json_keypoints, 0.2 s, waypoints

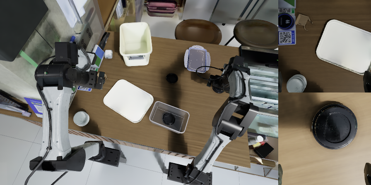R 487 -340 67, 21 -6 -98, -20 -98 2, 98. L 273 277 320, 49 1 -87, 1 -100 -1, 98. Camera -11 -10 873, 42 13 -90, 22 -98 -4
{"right": {"points": [462.3, -332.1, 184.3, 499.2, -282.1, 65.9, 475.7, -397.3, 68.4]}, "left": {"points": [214.8, 275.1, 424.5, 274.0, 218.0, 319.2, 272.3, 335.6, 320.1]}}

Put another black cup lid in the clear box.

{"right": {"points": [473.6, -349.3, 184.7, 512.3, -297.6, 67.7, 490.0, -413.1, 68.4]}, "left": {"points": [214.9, 274.9, 424.2, 274.2, 217.9, 319.0, 272.5, 335.4, 320.0]}}
